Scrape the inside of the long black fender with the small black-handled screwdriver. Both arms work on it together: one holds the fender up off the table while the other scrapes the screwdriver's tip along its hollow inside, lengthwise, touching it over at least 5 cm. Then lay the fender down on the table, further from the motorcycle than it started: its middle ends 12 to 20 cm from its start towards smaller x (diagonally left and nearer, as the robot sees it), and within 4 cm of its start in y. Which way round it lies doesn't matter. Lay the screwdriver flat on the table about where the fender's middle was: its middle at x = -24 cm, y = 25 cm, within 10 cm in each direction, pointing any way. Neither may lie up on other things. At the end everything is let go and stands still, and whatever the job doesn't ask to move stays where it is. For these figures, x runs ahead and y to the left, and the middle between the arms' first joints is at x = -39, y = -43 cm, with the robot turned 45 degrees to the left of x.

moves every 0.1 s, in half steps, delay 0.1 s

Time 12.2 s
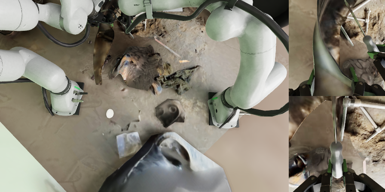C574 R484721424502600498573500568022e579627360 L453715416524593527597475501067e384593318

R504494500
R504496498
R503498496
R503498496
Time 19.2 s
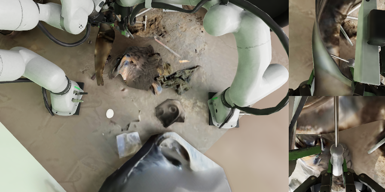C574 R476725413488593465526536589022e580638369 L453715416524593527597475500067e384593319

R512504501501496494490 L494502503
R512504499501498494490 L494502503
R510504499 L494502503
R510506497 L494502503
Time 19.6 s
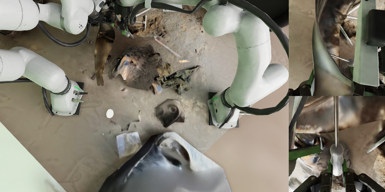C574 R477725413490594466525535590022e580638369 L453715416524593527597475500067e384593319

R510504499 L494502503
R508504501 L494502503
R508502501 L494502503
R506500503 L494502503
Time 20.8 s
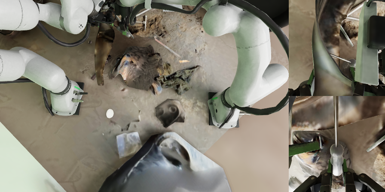C574 R478726413491594466526535590022e580638369 L453715416524593527597475501067e384593319

R515502504 L496502502
R526504511 L493502507
R537510520502502502490 L471504528
R544512529506502501490 L453506546
R528514535513508504490 L430508569
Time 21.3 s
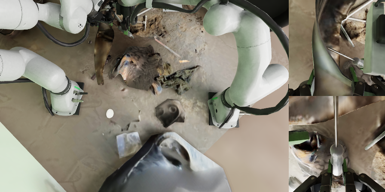C574 R481727415492593465528535589022e581638370 L451716418524593527597475503067e384593319

R511516537521512507490 L418508585
R488518536527518509490 L411508594
R476518531531522508490 L409510596
R466518532533526508490 L407510594
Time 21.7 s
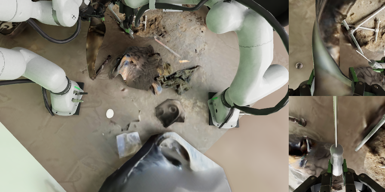C574 R481731421486596474533529590022e583636370 L437717428524593527597474504067e383593324

R462520533535528508490 L405512592502504504490
R456520536535530508490 L399512583
R454522538535530508490 L397512577
R455524540535530508490 L393518562
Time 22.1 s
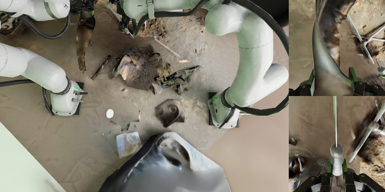C574 R476735426481597489544519588022e582635368 L423718439523593528597475504067e383592331

R453526540533528508490 L391524550
R452530538529524509490 L406544536500506502490
R452534538525520509490 L423558526500506500490
R456536534519516508490 L452566518500506502490
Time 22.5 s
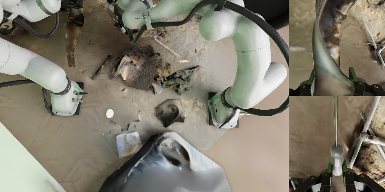C574 R469739432478597509557505582022e576636365 L404723447523593529597475505067e383593339

R460534533515512506490 L472566518500508504490
R459528531513508506490 L486560520501508506490
R461524529511506507490 L490554519503508506490
R463524527509504507490 L493550521503506506490
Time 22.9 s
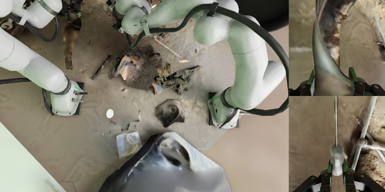C574 R466744435478596516562501578022e573640364 L398732447524593528596474505067e387594348

R465522524509502505490 L494546519502506504490
R464522522507502505490 L496544517502506504490
R464522521507502505490 L498544514502506504490
R464522521507502505490 L502542514502506504490
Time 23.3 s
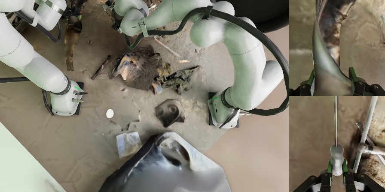C574 R464747437477596518563500577022e571644364 L397739448523593528597475505067e393596355

R466522520507500505490 L505542511502506502490
R468522520506500503490 L507544511502506502490
R468522520504500503490 L507544511502508502490
R470522518504500503490 L505540511502508500490
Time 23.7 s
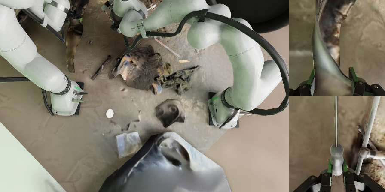C574 R462750439477595519564500577022e569648364 L396745448522593529597476505067e398598361

R474520515 L506538513500506500490
R470520518507498505490 L506524513502506500490
R466520522509498507490 L507514511502506498490
R463520525511498509490 L507506511502506498490
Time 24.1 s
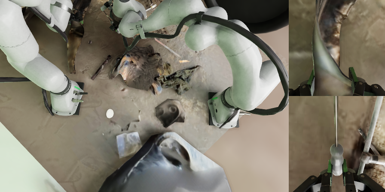C574 R460752440476595520564500577022e568652365 L396750448521594528597477505067e401601366

R459522527511498511490 L507500509502506498490
R457520527514498512490 L509498507502506498490
R459522527514498512490 L509498507502506498490
R461522527514498512490 L507498505
